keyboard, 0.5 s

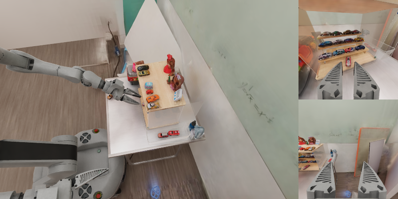R -153 650 26, 92 37 16, 18 -1 -98, 119. L -73 897 554, 85 51 -12, -14 -1 -99, 47. Camera 963, 0 85 53, 100 0 0

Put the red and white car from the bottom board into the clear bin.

R> x1 L> d9 f8 w1 e1
